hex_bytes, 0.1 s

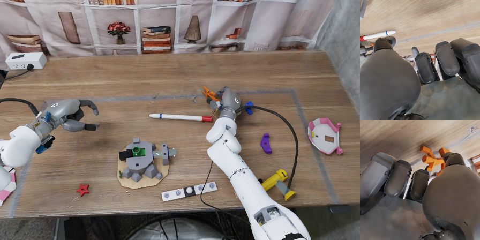R 136 842 695, -39 72 57, -83 0 -57, 32, tips -48 -143 233, -47 -184 234, -14 -138 140, 5 -143 133, 21 -150 124. L -281 740 511, 49 86 13, -26 0 97, 38, tips -68 144 222, -67 192 221, -32 150 130, -10 154 129, 2 168 110. Camera 875, 0 82 57, 100 0 0

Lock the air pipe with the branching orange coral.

7FB8017FD7F97FE7EBFB78377927DA82C8817D5800800800800800800800800800800800800800800800919800800800800800800800800800800800800800800800
